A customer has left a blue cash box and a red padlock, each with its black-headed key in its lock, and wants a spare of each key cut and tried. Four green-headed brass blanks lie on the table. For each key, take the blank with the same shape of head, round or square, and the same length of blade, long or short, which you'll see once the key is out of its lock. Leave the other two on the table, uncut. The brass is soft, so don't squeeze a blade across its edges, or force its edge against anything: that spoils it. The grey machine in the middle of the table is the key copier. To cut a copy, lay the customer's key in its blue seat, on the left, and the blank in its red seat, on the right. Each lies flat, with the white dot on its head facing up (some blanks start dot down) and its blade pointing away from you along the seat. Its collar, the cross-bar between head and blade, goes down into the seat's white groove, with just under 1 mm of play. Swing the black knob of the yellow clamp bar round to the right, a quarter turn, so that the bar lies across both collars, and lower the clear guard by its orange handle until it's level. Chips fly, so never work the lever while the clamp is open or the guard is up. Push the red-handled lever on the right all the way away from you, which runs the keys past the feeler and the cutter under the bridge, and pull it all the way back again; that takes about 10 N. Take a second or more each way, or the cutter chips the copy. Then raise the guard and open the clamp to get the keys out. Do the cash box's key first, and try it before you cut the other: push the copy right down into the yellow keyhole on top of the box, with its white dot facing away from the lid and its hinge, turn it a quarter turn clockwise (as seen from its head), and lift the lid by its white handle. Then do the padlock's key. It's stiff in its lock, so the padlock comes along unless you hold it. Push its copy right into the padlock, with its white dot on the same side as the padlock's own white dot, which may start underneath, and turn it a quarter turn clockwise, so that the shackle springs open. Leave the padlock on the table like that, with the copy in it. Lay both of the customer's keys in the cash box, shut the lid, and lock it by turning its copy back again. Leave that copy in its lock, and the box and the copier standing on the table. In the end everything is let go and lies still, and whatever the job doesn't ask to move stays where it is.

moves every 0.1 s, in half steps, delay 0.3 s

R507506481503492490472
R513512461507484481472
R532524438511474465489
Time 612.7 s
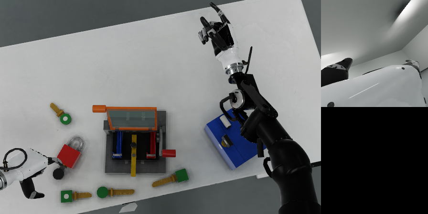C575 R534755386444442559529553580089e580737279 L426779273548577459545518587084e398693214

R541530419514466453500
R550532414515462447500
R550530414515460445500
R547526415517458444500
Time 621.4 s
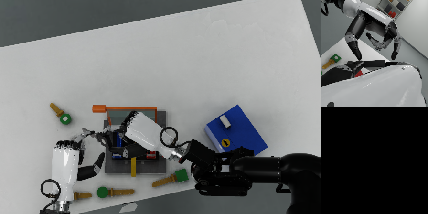C575 R468758297406529480466442574035e587740275 L461759295577529557466442574058e423746181

L509504505
L502504502
hold
hold
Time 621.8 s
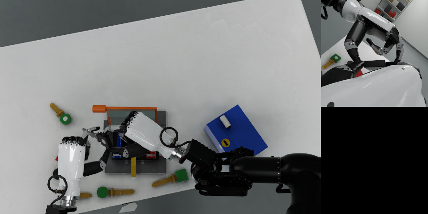C575 R468758297406529480466442574035e587740275 L464759297576529558466442574058e427749183

hold
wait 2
L500500500500498500460
L500500500500498500460
L500500500500500500471
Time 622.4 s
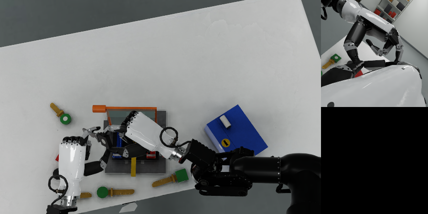C575 R468758297406529480466442574035e588740275 L464760297576529558466442574058e427749183

L500498500500500500471
L500498500500500500471
hold
hold
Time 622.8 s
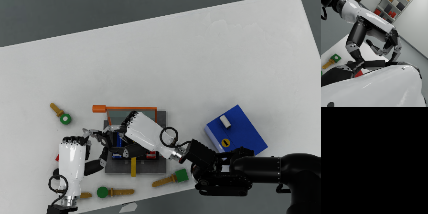C575 R468758297406529480466442574035e588740275 L464760297576529558465442574035e428749183

hold
hold
R500500500500500500531
R500500500500500498531
R500500500500500498521
R498500498502500500506
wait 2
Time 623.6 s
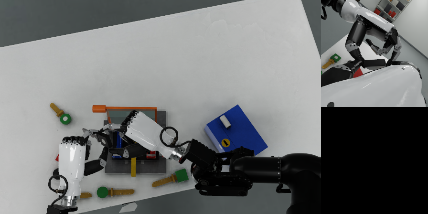C575 R469758297406529481467443575054e588740275 L464760297576529558465442574035e428749183

hold
R522494503
R543488508
R569478513496498501500
R583470515493496505500e581494464
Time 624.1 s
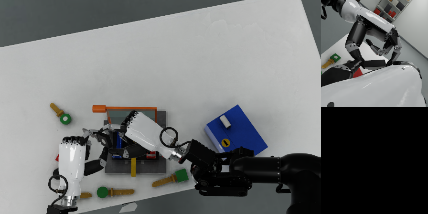C575 R469757297406529481467442574055e589740275 L464760297576529558465442574035e428749183

R571474515496498503500e570502459 L501510496501510510490
R555488509494500503500 L503520492500518518490
R528492502 L500536488498530532490e461478517
R512500504 L502544484499542542490
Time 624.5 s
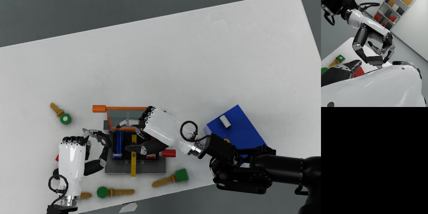C575 R481752298406526477466443575055e600737272 L464760297577530557467442574035e427749184

L496546485500548550490
Re500518484 L496546485501550553490
Re500520482 L493542489501550553490
L497540492501550553490
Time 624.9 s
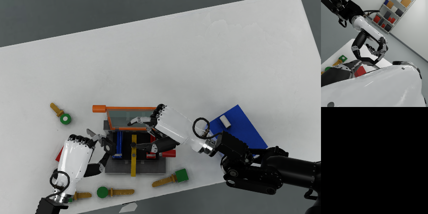C575 R487750299406525476466444576055e605737268 L466767294579549537502439579035e419744188

L497536494503550553490
L497536494503550553490e465444580
L497534496501550551490e471440585
L489526505505550553490
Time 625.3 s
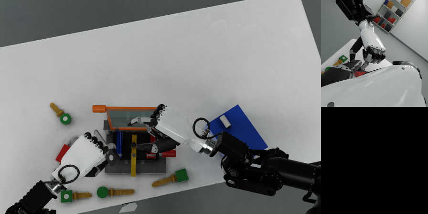C575 R487751299406524476466444576055e605739267 L467778290563577508553449568035e411737200

Re500516486 L500532502505550551490
Re500516486 L508538497504552549490
L512550514504538535490e523470586
L507554541505524523490
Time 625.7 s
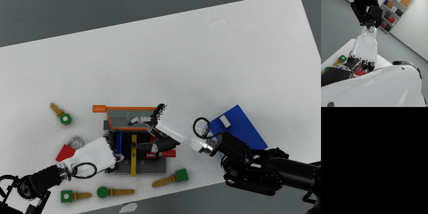C575 R487750299406525476466444576055e605739266 L467788286529595489588478541035e407728215

L507548541505512511490
L512536532
L508520517
L507506505e506494513
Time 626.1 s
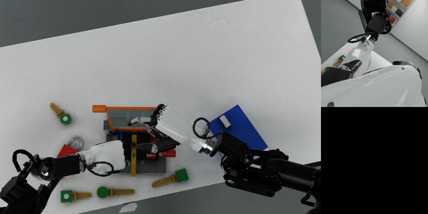C575 R487751299406524476466444576055e605741265 L467800287503599486598500519035e412724230

L504500501e501490508
L501496506
L499498504
hold
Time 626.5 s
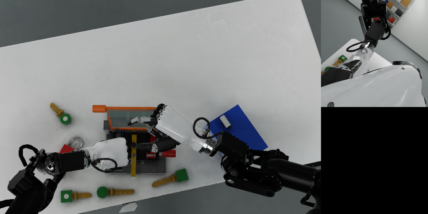C575 R487751299406524476466444576055e605741265 L469804290502599486599500517035e416725234

hold
hold
L500502500
L500504500
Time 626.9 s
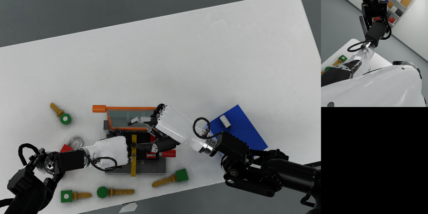C575 R487751299406524476466444576055e605741265 L469804290502599487599500517035e416725234

L502506500498498498490
L502506498e502484514
L500508498e502478518
L500500500500500500490
L500500500
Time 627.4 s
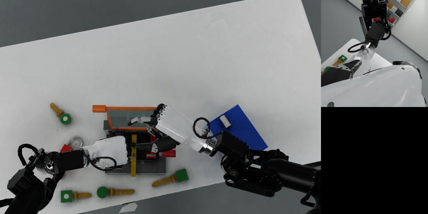C575 R487751299406524476466444576055e605741265 L469805290503599486598499518035e416724235

hold
hold
hold
hold
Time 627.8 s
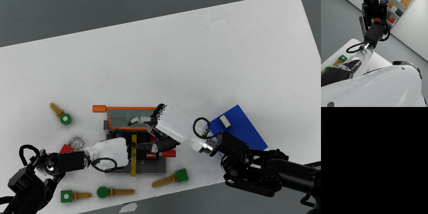C575 R487751299406524476466444576055e605741265 L469805289504599485598499518035e416722236

L500494500
L500486500
L500488500
L498494502e499486508
Le499488508
L499494508
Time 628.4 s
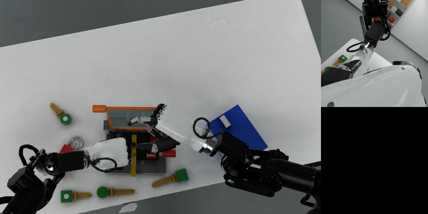C575 R487751299406524476466444576055e605741265 L469804289504599485598499518035e416722236

L501496504
hold
hold
hold
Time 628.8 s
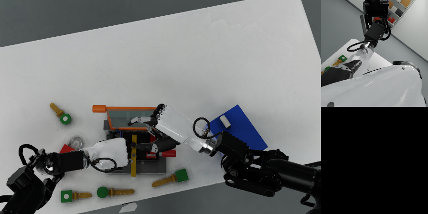C575 R487751299406524476466444576055e605741265 L469804289504599485598499518035e415720237

hold
hold
L498502502
L498504502
